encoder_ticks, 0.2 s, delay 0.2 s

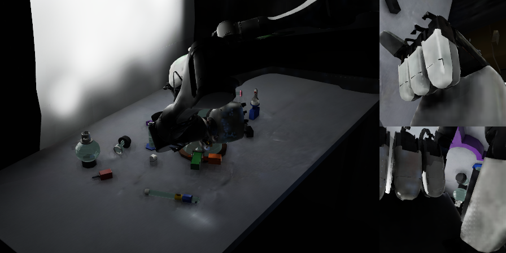R joints -19 -101 107 -24 -27 -50, 563 -42 60, -30 19 -93, -91 -34 22, 30, tips 43 101 69, 46 46 74, 27 74 5, 40 74 -9, 51 73 -27. L joints 49 -66 82 -103 76 -89, 398 95 107, 35 -36 -86, -58 -81 10, 19, tips 36 -96 68, 35 -50 69, 12 -75 5, 24 -76 -10, 38 -77 -26. Camera -248 942 737, 56 -66 -51, -76 -65 0
1833,897,3264,1780,1746,1475,30,43,101,69,46,46,74,27,74,5,40,74,-9,51,73,-27,2610,1297,2978,872,2916,1040,19,36,-96,68,35,-50,69,12,-75,5,24,-76,-10,38,-77,-26

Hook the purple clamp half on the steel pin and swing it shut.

1807,925,3255,1736,1801,1603,36,43,101,69,46,46,74,27,74,5,40,74,-9,51,73,-27,2610,1298,2978,872,2916,1040,25,36,-95,68,35,-50,69,12,-75,5,24,-76,-10,38,-77,-26
